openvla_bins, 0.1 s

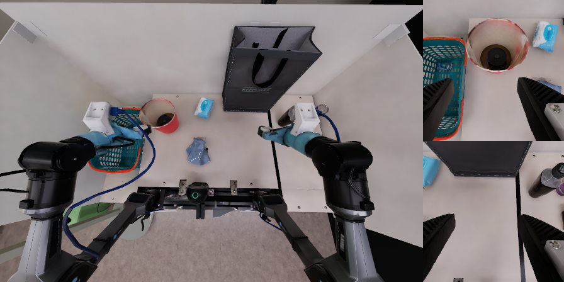R 248 -46 457, 0 -32 95, 100 1 1, 87. L -298 -51 457, 1 -35 94, 100 1 -1, 86. Camera 690, 0 -28 -96

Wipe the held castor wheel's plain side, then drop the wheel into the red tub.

129 128 127 129 129 128 231 128 128 128 128 128 128 231
